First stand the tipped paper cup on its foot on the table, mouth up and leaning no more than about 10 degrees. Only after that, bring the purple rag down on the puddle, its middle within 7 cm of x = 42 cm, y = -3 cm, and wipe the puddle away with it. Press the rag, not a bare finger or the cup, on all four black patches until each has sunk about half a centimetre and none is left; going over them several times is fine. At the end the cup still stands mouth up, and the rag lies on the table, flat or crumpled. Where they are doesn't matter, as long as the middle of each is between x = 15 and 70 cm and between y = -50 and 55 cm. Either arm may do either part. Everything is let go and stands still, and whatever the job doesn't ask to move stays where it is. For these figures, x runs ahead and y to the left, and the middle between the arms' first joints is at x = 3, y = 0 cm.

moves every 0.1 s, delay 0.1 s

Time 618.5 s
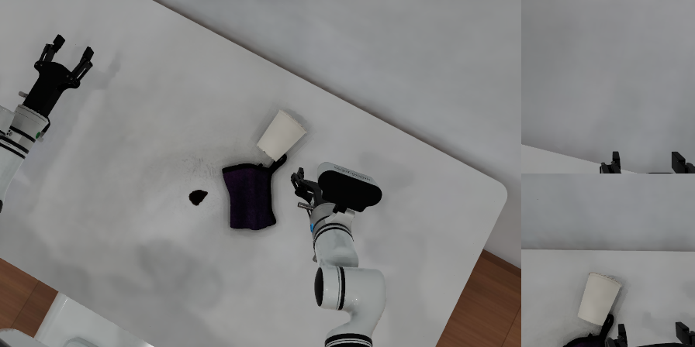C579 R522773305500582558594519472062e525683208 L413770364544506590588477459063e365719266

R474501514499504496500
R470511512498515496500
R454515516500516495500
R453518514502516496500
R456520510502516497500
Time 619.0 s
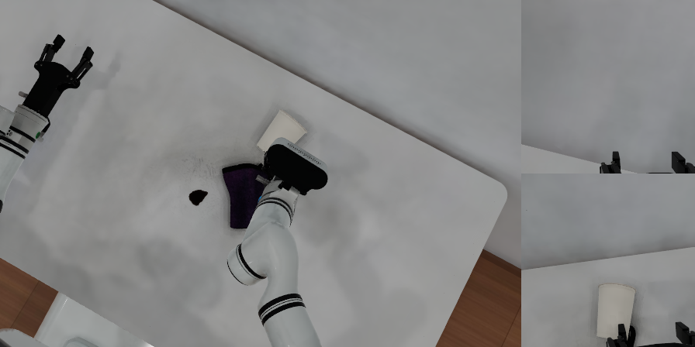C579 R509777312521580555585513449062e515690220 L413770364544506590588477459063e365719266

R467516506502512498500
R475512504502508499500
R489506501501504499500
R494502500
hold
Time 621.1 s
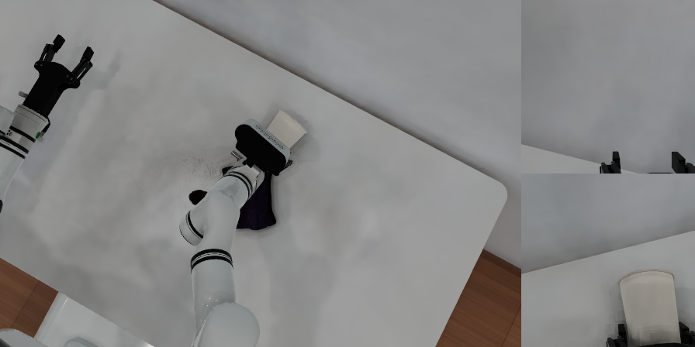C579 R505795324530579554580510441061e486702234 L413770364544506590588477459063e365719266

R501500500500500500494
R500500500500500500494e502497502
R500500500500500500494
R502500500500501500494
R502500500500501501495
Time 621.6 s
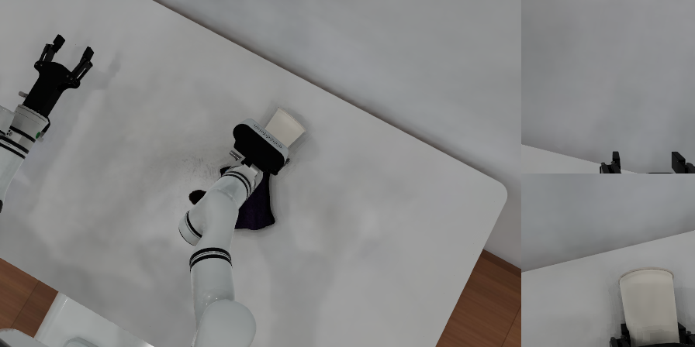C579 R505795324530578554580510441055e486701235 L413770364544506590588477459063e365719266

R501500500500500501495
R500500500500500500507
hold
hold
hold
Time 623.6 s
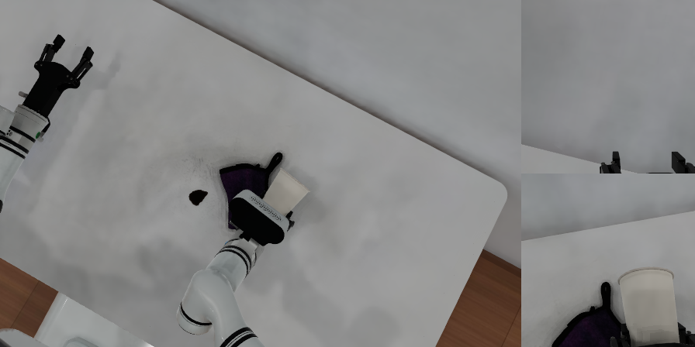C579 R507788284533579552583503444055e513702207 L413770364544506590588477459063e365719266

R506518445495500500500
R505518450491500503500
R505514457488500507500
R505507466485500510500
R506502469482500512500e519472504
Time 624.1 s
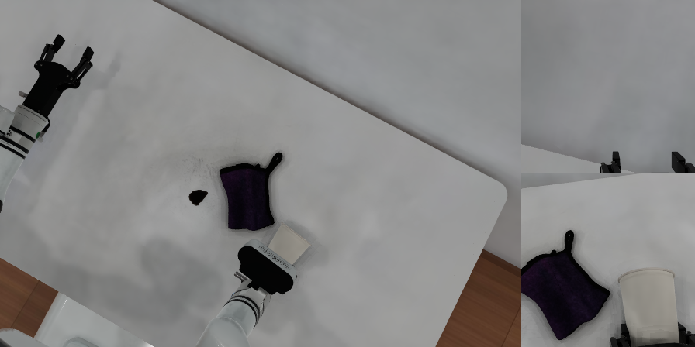C579 R507796263524590538583501445056e519700197 L413770364544506590588477459063e365719266

R505497473481499512500e517471510
R506497474480500512500
R507496474479500513500
R508495475480501513500
R507495476480502512500
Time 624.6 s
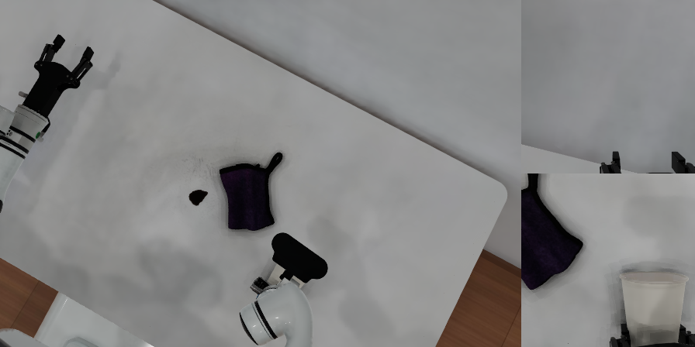C579 R507795248499600501585501447055e524689205 L413770364544506590588477459063e365719266

R505496475479501513500
R502497479481501512500
R500498482483502510500
R497499489489501507500
R496500494494501504500
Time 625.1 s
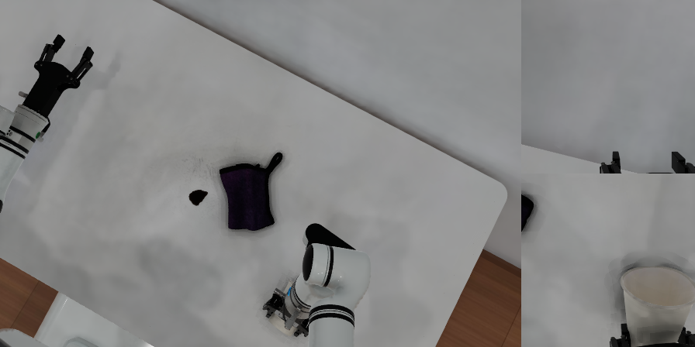C579 R509794237481593470585500447055e519689216 L413770364544506590588477459063e365719266

R497500498497500502500
hold
R498500502
hold
hold
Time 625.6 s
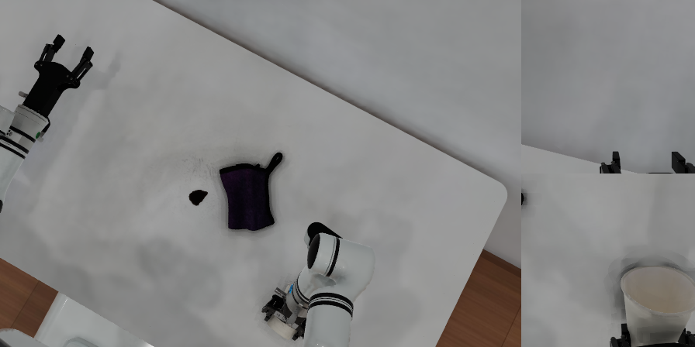C579 R509794237480593468584499446055e518689217 L413770364544506590588477459063e365719266

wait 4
R507493505508498504500
R513486509515496508500
R526485507523495508500
R529487507529494508500
R529493502532496504500
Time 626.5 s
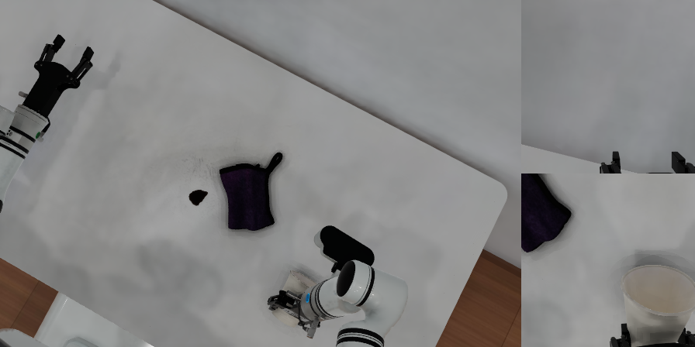C579 R514788244468595497588529463055e524687201 L413770364544506590588477459063e365719266

R527499499533497502500
R519502495533498498500
R515504494533501495500
R507504492533502491500
R502506493532506489500
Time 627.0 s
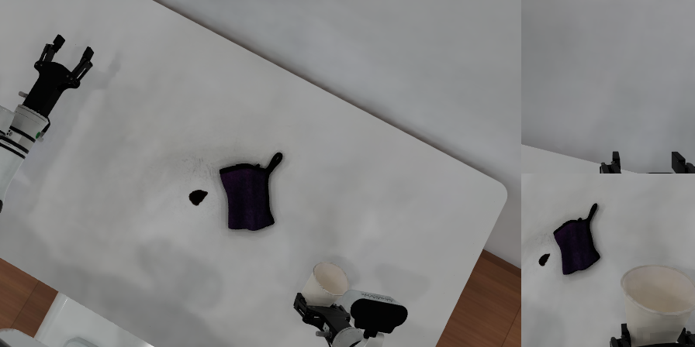C579 R525785249476577559594533496055e514697166 L413770364544506590588477459063e365719266

R493509494529508486500
R489511497526511484500
R484516499521512485500
R483521501516514487500
R484523502510511492500
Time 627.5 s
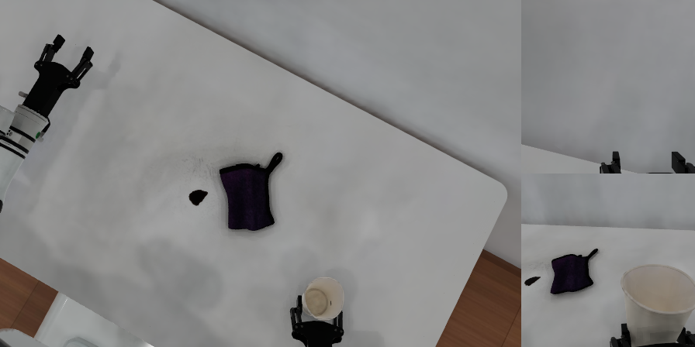C579 R523790248506552585600502491055e487713154 L413770364544506590588477459063e365719266

R485522503506508497500
R493514502503504499500
R494507503
R499501502e504498498
Re504498496
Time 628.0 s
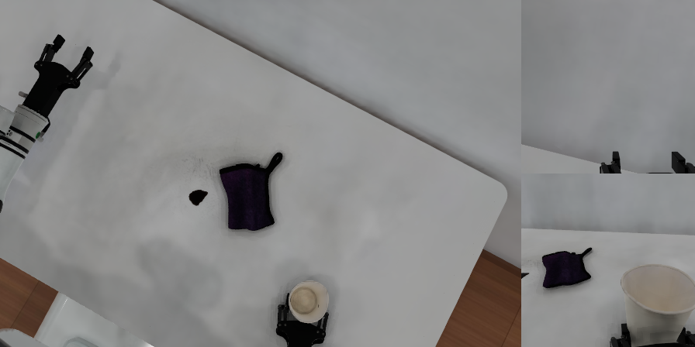C579 R519796249513546588599501485055e475720160 L413770364544506590588477459063e365719266

R503501498
R503501498
R501500498
R501500498
R501500498
R501501498
R500501498
R500501498
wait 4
R500500499499500500514
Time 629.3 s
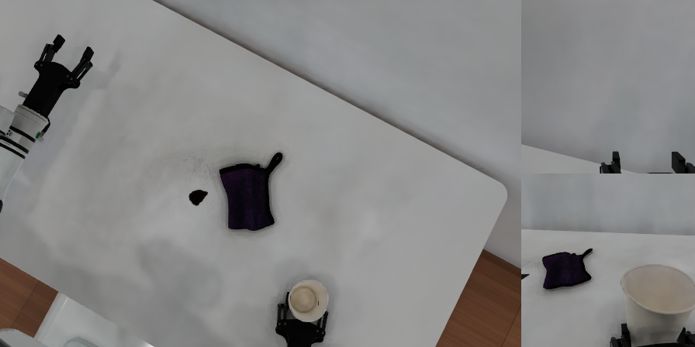C579 R520797249513546588599501485055e476719159 L413770364544506590588477459063e365719266

R500500499499500500507
R501500499500501500505
hold
R500498496
R498495493
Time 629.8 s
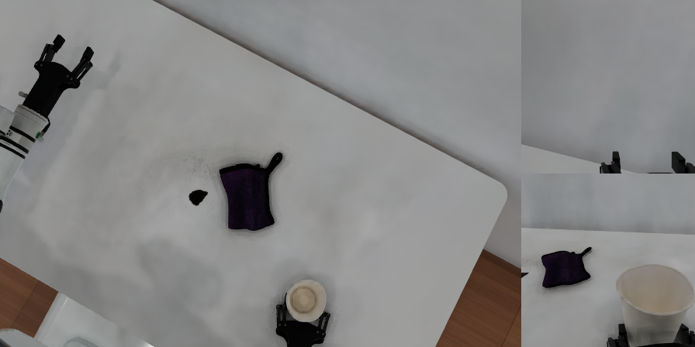C579 R519796248514547587599500484061e475718156 L413770364544506590588477459063e365719266

R496491485e499491483
R496488478e498487478
R493484470499498500500
R484479469500497502500
R470476475500493504500
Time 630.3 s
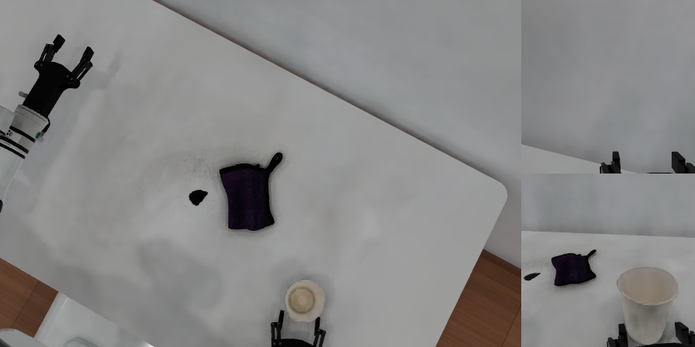C579 R515789238511546588599502487061e474712148 L413770364544506590588477459063e365719266

R461475481499490505500
R456478498497485506500
R457483512495483507500
R469487531491482506500
R480490544488481505500
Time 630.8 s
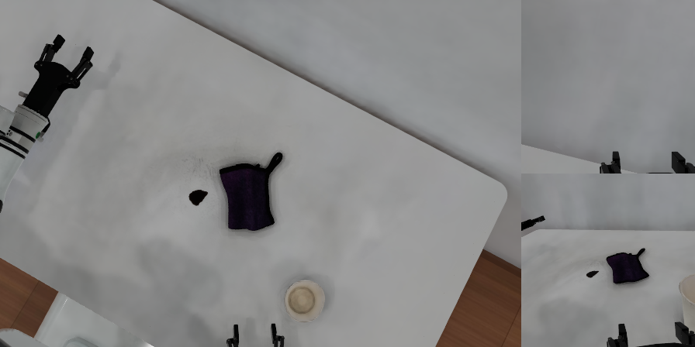C579 R491780242479555581597521512061e488700146 L413770364544506590588477459063e365719266

R496491554487482499500
R505495558485484496500
R510495556485487493500
R512492540492491491500
R511491542492492490500
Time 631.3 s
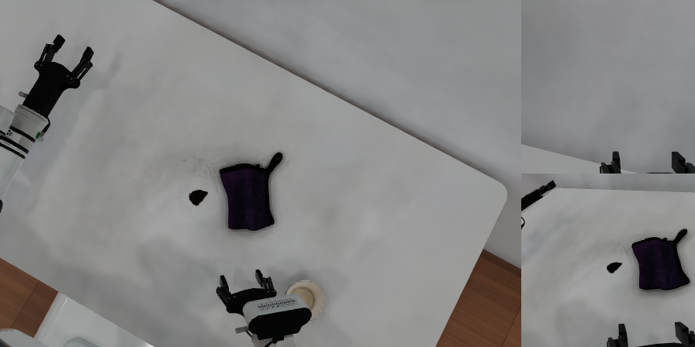C579 R491781263467575558595524522061e522690172 L413770364544506590588477459063e365719266

R501499538485496491500e522480575
R504491541492496488500e510490557
R497495540489497487500
R491507539482502483500
R486508548482503477500
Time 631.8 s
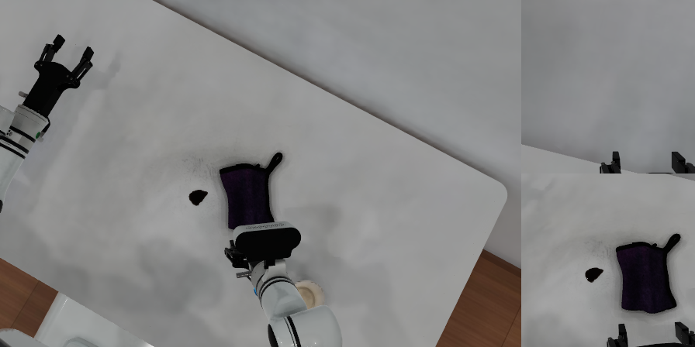C579 R495782279486592537599509513061e524685201 L413770364544506590588477459063e365719266

R480516537485502479500
R479520528489502482500
R483521515493501488500
R486517508496500494500
R493510502498500497500
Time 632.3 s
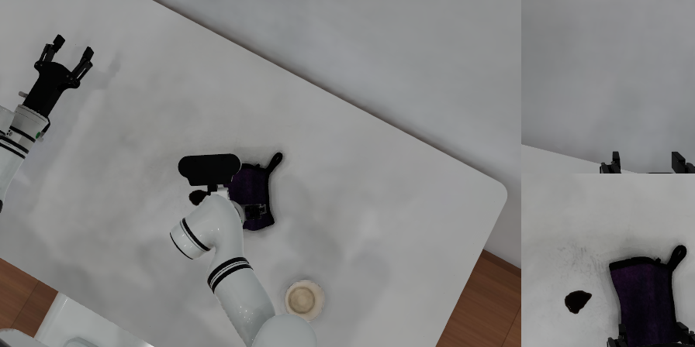C579 R489791290514597519598484509061e505689232 L413770364544506590588477459063e365719266

R496503501
R497500501
hold
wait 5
R499502501
R498505502
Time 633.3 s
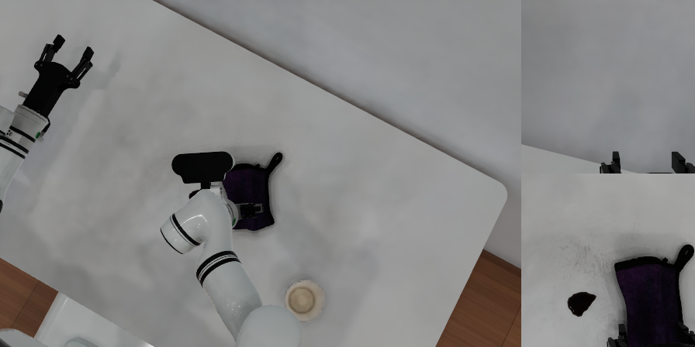C579 R489792290515597518598483509061e502690234 L413770364544506590588477459063e365719266

R496507503501498501500
R497504502
R499505500
R499507501
R498507501
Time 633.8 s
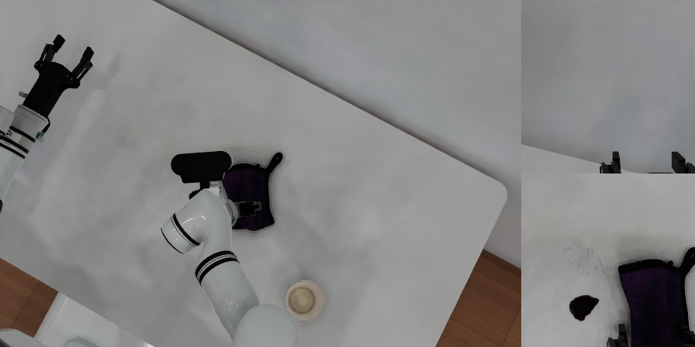C579 R488795292515597520598483511061e500691234 L413770364544506590588477459063e365719266

R498506500
R499505500
R499504499
R500504499
R500504499
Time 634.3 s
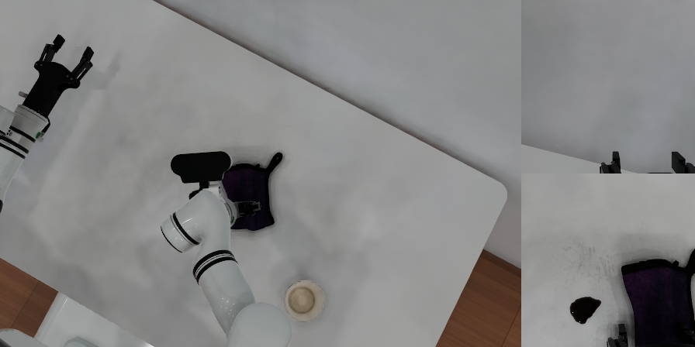C579 R487797292515597520598483511061e499692235 L413770364544506590588477459063e365719266

R500505499
R499505498
R500500500
R500500500
hold
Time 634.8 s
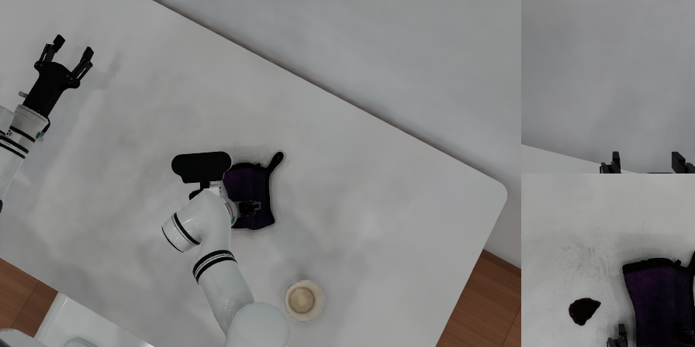C579 R488798292515597520598483511061e498693235 L413770364544506590588477459063e365719266

hold
R499501500500500500460
R499501500500500500460
R497501499500500501460
R498503497500500500467
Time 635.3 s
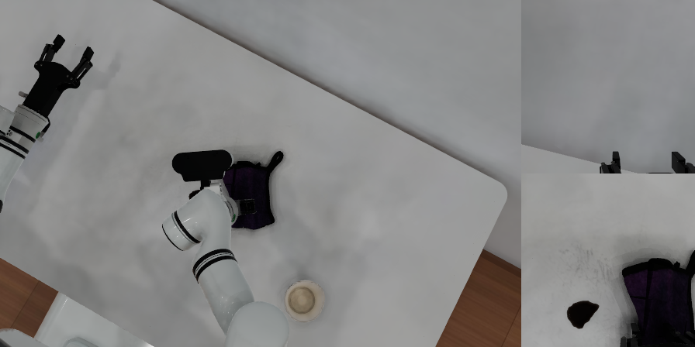C579 R488797293515597520598483511026e498693235 L413770364544506590588477459063e365719266

R499503497500500500474
R499504496499500500477
R499504496499500501478
R500504496499500501479
R500504496
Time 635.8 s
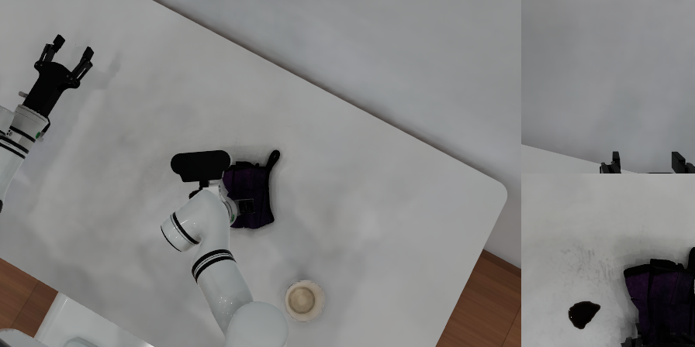C579 R488798293515597521598482511021e498693235 L413770364544506590588477459063e365719266

R500504496
R500504496
R500504496
R500496496
R500488496
